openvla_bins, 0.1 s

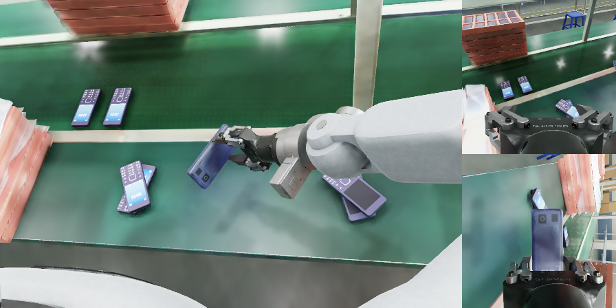R -17 -10 877, -63 0 78, -59 -65 -48, 54. L -494 30 771, 53 -33 78, 84 34 -42, 102. Camera 863, -22 -53 -82

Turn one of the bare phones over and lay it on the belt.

122 127 109 136 114 132 104 128 128 128 128 128 128 255
